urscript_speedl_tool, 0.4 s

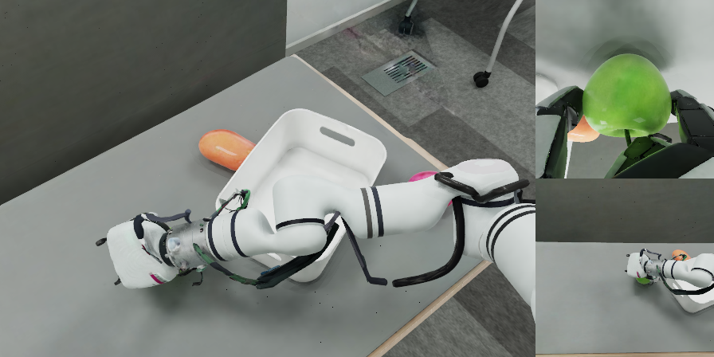R -160 724 412, -4 77 63, -99 3 -11, 76, tips 32 19 156, 31 122 164, 8 64 88, -10 70 89, -30 71 85. Camera 766, 0 79 61, 100 0 0

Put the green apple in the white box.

speedl(in_tool([-0.062, -0.001, -0.064, 0.02, 0.02, -0.01]), a=5)
rq_move(137)
set_thumb([0.000, 0.000, 0.000])
set_index([0.000, 0.000, 0.000])
set_middle([0.000, 0.000, 0.000])
set_ring([0.000, 0.000, 0.000])
set_little([0.000, 0.000, 0.000])
